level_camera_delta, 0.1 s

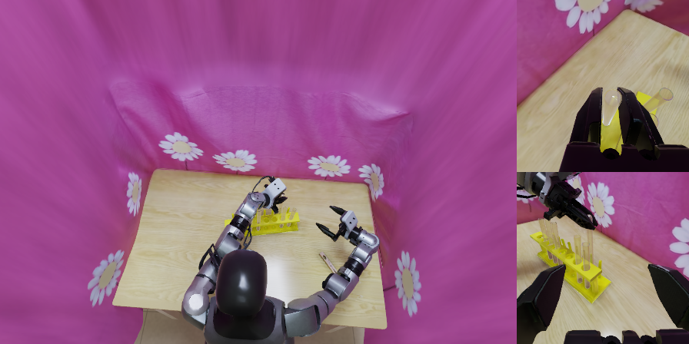R 255 979 437, -74 19 65, 66 2 75, 82. L 111 1004 529, 71 57 42, 52 -2 -85, 14. Camera 1172, 1 84 54, 100 -1 0

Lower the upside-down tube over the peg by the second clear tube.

L502466499500500499486
